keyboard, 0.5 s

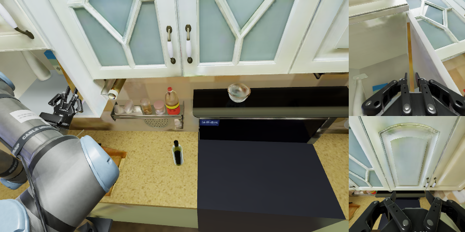R 560 98 321, 7 55 83, 100 0 -8, 87. L -496 485 601, 24 -41 88, 94 34 -10, 28. Camera 1292, -8 76 65, 99 11 0

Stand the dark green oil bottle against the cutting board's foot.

L> a1 r2 s13 z59
